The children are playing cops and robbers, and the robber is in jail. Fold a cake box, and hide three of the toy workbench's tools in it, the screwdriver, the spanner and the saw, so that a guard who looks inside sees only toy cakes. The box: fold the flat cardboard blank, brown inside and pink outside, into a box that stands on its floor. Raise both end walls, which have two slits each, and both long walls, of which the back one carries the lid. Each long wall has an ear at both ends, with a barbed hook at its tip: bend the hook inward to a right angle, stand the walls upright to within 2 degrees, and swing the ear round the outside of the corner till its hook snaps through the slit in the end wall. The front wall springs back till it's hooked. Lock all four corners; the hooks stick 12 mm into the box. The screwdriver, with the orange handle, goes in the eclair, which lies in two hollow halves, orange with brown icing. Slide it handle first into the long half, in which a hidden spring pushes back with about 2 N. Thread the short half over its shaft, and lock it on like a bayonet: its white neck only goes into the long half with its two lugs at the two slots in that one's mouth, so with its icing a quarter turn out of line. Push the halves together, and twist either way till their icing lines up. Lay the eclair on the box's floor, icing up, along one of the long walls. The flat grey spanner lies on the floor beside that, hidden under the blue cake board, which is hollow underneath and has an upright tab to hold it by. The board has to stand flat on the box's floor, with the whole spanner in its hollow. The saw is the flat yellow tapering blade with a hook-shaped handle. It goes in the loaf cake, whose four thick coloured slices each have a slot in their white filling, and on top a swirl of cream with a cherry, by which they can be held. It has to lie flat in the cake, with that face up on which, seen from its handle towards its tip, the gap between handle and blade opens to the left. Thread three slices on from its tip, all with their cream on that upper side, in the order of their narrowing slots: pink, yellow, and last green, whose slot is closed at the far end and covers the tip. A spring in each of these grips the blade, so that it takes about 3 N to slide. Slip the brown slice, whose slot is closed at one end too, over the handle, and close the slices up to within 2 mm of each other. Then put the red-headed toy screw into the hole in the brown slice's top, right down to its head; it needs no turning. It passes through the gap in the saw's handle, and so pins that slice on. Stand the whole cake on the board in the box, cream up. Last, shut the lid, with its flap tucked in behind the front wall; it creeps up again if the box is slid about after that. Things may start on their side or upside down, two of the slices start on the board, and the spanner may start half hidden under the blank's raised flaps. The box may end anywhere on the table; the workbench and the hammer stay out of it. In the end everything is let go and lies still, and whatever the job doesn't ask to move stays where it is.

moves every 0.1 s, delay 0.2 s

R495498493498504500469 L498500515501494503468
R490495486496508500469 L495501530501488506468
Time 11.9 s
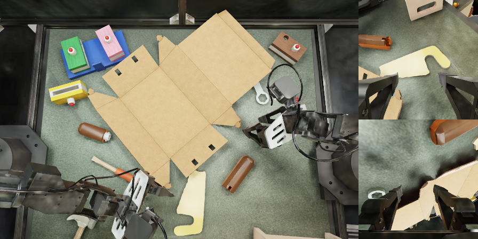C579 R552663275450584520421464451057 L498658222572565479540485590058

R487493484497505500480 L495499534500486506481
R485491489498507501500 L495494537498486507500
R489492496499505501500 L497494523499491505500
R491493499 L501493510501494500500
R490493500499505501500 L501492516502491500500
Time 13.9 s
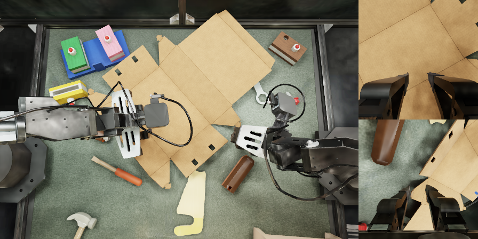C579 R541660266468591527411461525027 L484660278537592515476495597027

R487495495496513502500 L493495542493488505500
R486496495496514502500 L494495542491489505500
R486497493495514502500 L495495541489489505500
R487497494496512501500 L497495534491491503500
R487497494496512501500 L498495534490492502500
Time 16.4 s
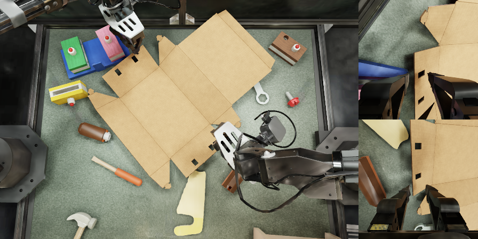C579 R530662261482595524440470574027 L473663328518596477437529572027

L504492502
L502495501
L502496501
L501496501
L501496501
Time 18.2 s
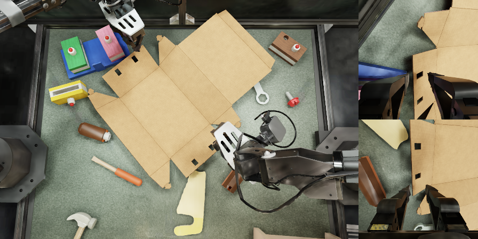C579 R530662261481595524440469574027 L474661329520596478438529573027

R504529502 L499522495
R504522504 L499524494497500502500
R504515506500500497500 L498527493497500502500
R504510507500501497500 L499523491497501502500
R503509508 L502518490497501502500
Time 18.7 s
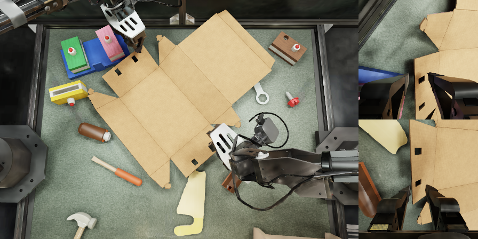C579 R528667261479595524440468573027 L475664329521596480438529573027

R500507507 L502514489497501502500
R499506507 L503513488498501502500
R498499508 L503512488498501502500
R498493509 L504511487498501502500
R497489513 L506504485497501502500
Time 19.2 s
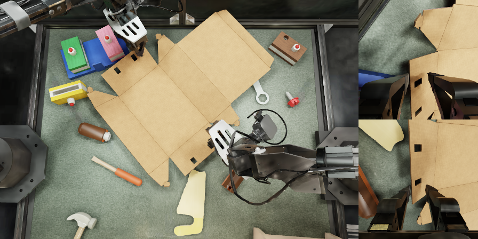C579 R528668263480595524440469573027 L475667328521595479438530573027

R495486518500503500500 L508497483497501502500
R493484520499503500500 L512493479497502502500
R490484521498503500500 L518488475498503501500
R489486520497502498500 L522485474500504500500
R490488520496502497500 L524485472501504501500
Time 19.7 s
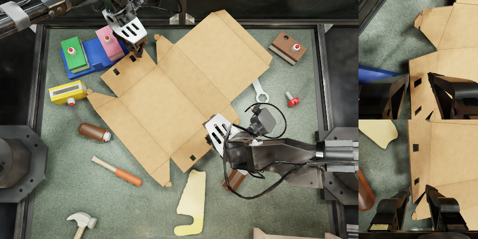C579 R526663266483596523439472574027 L475665327519596478436529572027

R490494519494502495500 L523487473503504502500
R490498520493502494500 L521489475504503503500
R490502519492502493500 L520492475505503505500
R490504518493502494500 L520495475505503505500
R494505515494502495500 L518498478504504504500
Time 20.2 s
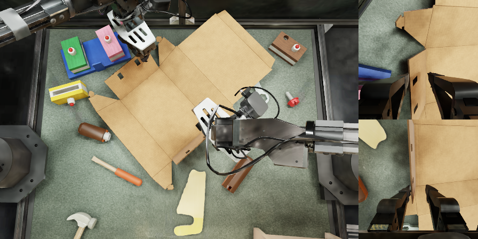C579 R521659272490598514437483575027 L480660321514598484436522573027

R495506512495501496500 L517501479504504503500
R495507510496501496500 L515503480503503503500
R495508509496501496500 L516504479503503503500
R494507509496501497500 L514503481503502503500
R495506507497500498500 L513504482502502502500
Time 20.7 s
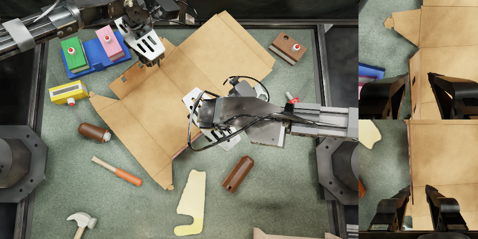C579 R519660274496600507436492576027 L483659317509599490435513575027

R497504507 L512507484503501504500
R499502506 L512509487505500505500
R499502506 L511509486504501504500
R499503505 L510509488501502502500
R499503505 L509509490
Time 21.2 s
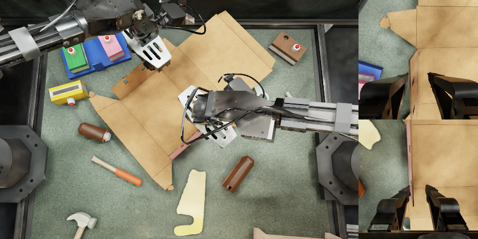C579 R517660275498600504435496576027 L485659315504600498434504575027

R500502504 L509509489
R501501504 L509509489
R501501503 L508509489
R501501502 L507509490
R501501502 L507509490
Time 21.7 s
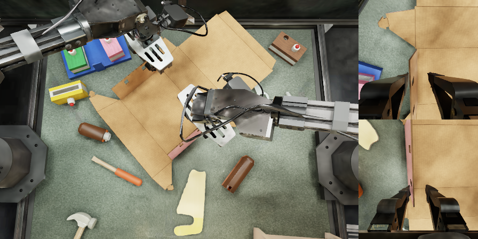C579 R517661276498600504436496576027 L485659315504600498434504575027

R501501501 L506510490
R501500501 L504505493
L500502498
L499502500
hold
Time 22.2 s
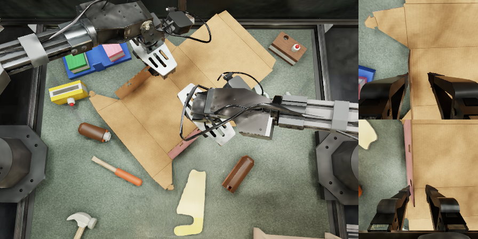C579 R517661276498600504436496577027 L487661313503600497435504576027

hold
hold
hold
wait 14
R504500493500500500488 L495500506500499500531
R507500488500499500487 L489499513500498500531
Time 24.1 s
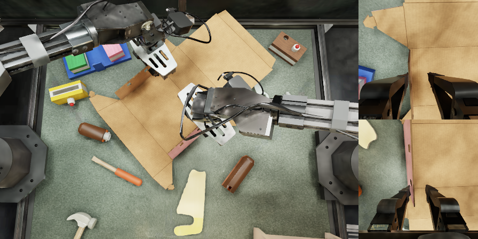C579 R517661277498600504436496577027 L487661312503600497435504576027

R510493486500500500492 L489493515501499500519
R509483486 L488486514
R506469489 L490471512
R505460491 L494458509501500499500
R509466497500496507500 L497465502502493499500
